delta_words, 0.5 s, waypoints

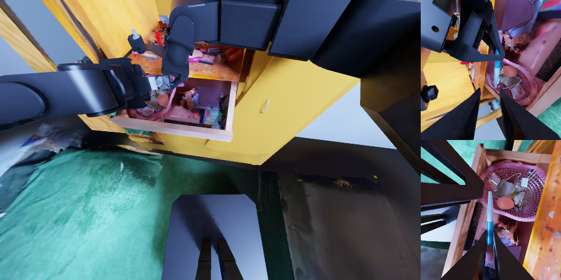R -126 242 347, -42 91 4, -10 -9 99, 11. L -187 211 312, 6 49 87, 8 86 -50, 34. Base. Camera 247, 0 87 50, 100 0 0

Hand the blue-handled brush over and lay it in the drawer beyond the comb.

R right 36 down 52 near 10 tipaway 6 cw 14 tipright 5 close 11 L left 9 up 19 near 1 tipnear 1 ccw 13 tipright 8 close 4 B500500500
